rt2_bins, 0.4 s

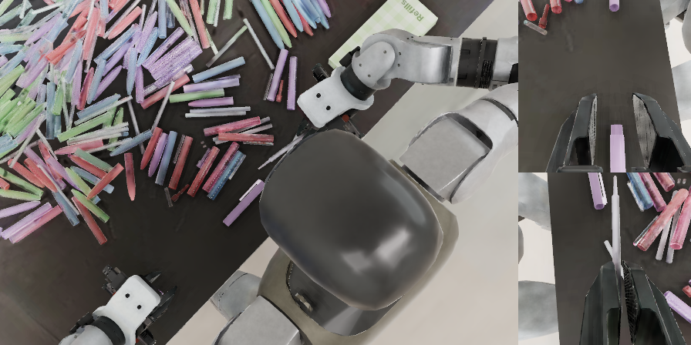R 149 -101 51, 9 72 -69, 99 -14 -1, 5. L 138 182 32, 3 -76 -65, -100 -4 1, 25. Camera 38 99 1057, 12 -11 -99, -70 -71 0

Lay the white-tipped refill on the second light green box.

0 129 111 128 129 128 123 255 127 130 128 128 128 128 174
